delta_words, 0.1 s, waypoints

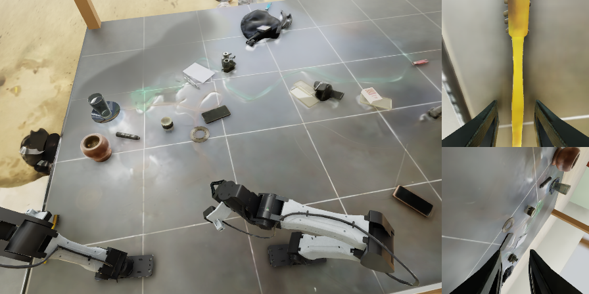R -33 744 318, -54 57 62, -63 -76 15, 30. L -682 931 183, 4 100 7, 100 -4 9, 39. Camera 1047, -2 84 54, 100 2 0

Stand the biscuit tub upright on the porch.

R up 1 cw 1 open 1 L left 15 up 52 near 1 tipaway 2 ccw 8 tipright 2 open 1
